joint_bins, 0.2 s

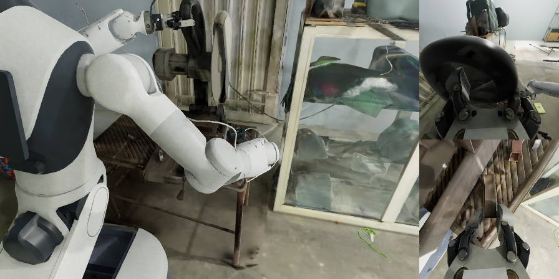R joints -107 -38 97 -69 -61 -46 6, 388 -472 35, 66 40 -64, 52 -85 0, 25. L joints 28 -98 -43 -68 42 -17 -21, 513 -267 558, 32 -95 6, -95 -32 -4, 88. Camera -541 -567 749, 81 18 -55, 22 -98 -1

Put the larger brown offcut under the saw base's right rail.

125 141 116 136 122 122 101 0 124 126 126 136 126 123 129 170
